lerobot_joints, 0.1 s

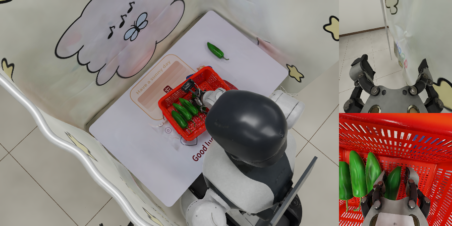R joints -94 -61 68 -117 -73 35 64, 351 -218 27, 50 -3 -87, -6 -100 0, 51. L joints -18 60 24 -124 28 -46 1, 253 440 342, 88 -39 -27, -40 -92 1, 121. Camera 133 265 1608, 16 -20 -97, -78 -62 0
{"right_j1.pos": -93.8, "right_j2.pos": -61.4, "right_j3.pos": 67.9, "right_j4.pos": -117.0, "right_j5.pos": -73.1, "right_j6.pos": 35.0, "right_j7.pos": 64.0, "right_grip.pos": 42, "left_j1.pos": -18.2, "left_j2.pos": 60.4, "left_j3.pos": 24.5, "left_j4.pos": -123.9, "left_j5.pos": 28.2, "left_j6.pos": -46.0, "left_j7.pos": 1.1, "left_grip.pos": 100}

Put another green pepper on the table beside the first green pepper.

{"right_j1.pos": -94.0, "right_j2.pos": -61.4, "right_j3.pos": 67.9, "right_j4.pos": -117.0, "right_j5.pos": -73.1, "right_j6.pos": 35.1, "right_j7.pos": 63.8, "right_grip.pos": 35, "left_j1.pos": -18.2, "left_j2.pos": 60.4, "left_j3.pos": 24.5, "left_j4.pos": -123.9, "left_j5.pos": 28.2, "left_j6.pos": -46.0, "left_j7.pos": 1.1, "left_grip.pos": 100}
